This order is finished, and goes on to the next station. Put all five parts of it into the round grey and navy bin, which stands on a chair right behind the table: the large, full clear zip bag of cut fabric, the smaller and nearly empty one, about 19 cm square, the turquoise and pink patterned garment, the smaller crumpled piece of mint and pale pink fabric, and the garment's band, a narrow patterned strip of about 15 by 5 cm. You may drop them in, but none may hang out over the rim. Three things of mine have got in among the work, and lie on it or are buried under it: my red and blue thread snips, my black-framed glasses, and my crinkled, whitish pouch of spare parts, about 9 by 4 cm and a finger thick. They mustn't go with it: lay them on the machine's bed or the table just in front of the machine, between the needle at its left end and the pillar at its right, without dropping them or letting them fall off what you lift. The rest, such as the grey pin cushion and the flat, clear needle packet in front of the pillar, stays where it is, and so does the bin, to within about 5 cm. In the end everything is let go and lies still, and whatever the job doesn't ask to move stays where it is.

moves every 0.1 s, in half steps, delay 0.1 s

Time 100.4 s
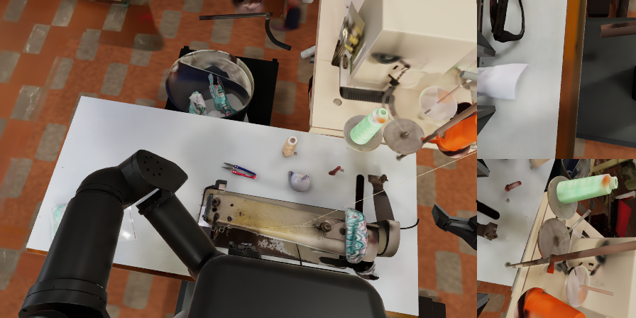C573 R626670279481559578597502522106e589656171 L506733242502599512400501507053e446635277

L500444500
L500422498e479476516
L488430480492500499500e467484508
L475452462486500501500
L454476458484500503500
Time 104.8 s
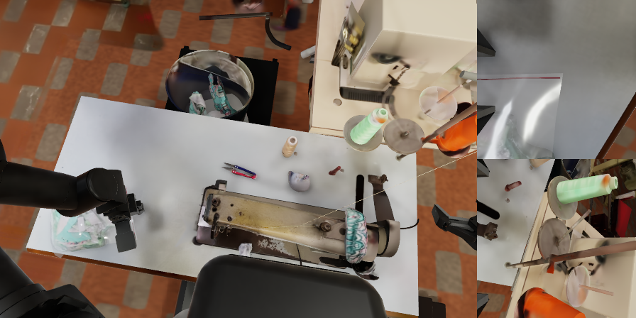C573 R626670279481559578597502522106e589656171 L414733274483598495406482471053e394598267

L500500500500502500460
L500500500500500500460
L500500498500500500477
L500500498500500500491
L500500498500500500492
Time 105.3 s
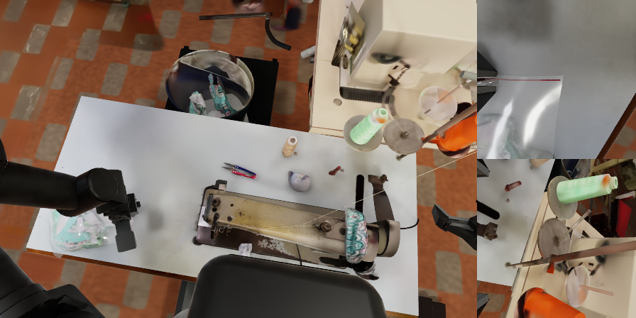C573 R626670279481559578597502522106e589656171 L414733274483598495406483471009e394598267

L500500500500500500492
L500500500500500500492
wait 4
L498494500
L498488498502498498492
L492470499504494497492
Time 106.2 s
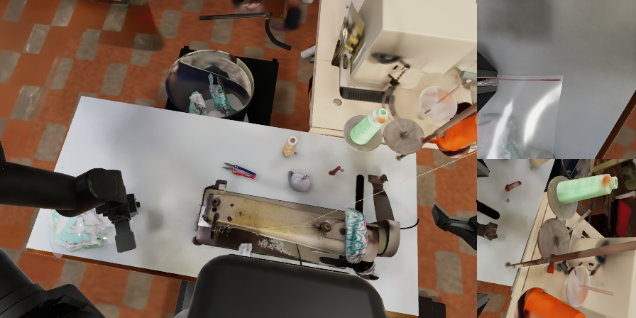C573 R626670279481559578597502522106e589656171 L414732274484599495406483471009e391596264

L488454500503490495492
L484430503507486493492
L479414508509484492492
L492440512509486492492
L500436522510488490492
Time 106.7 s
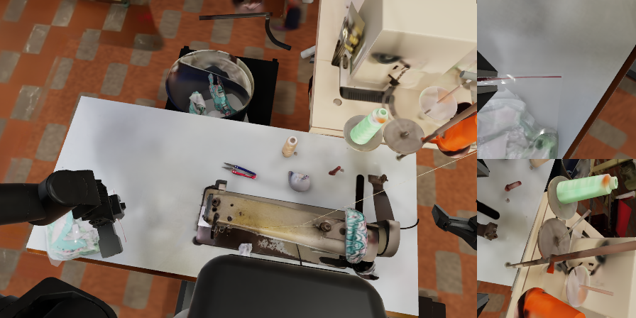C573 R626670279481559578597502522106e589656171 L410718272489599496409488461009e382586250

L492438514509488492492
L478402514512482490492e526366508
L464372513514478489492
L451354511515476493492
L453356511515476493492
